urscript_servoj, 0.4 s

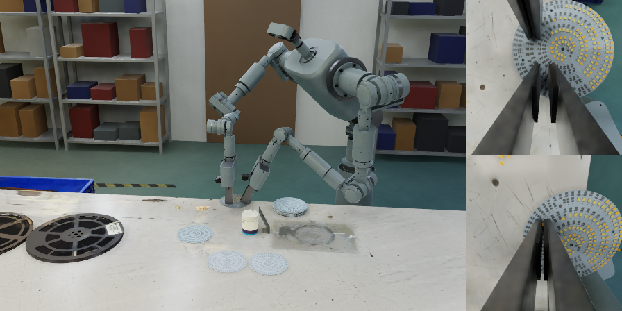R joints 6 104 29 -61 37 99 88, 426 50 19, 0 -1 -100, -47 -88 1, 1. L joints -126 -101 154 -116 29 98 -27, 363 63 19, 40 -17 -90, -40 -92 0, 8. Camera 993 1683 843, -32 -88 -34, -94 34 0
servoj([0.1131, 1.8066, 0.5020, -1.0671, 0.6542, 1.7213, 1.5441]) # right
rq_move(251) # right
servoj([-2.2050, -1.7619, 2.6825, -2.0316, 0.5074, 1.7170, -0.4739]) # left
rq_move(231) # left

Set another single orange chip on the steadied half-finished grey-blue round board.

servoj([0.1105, 1.8075, 0.5007, -1.0608, 0.6521, 1.7161, 1.5426]) # right
rq_move(255) # right
rq_move(233) # left
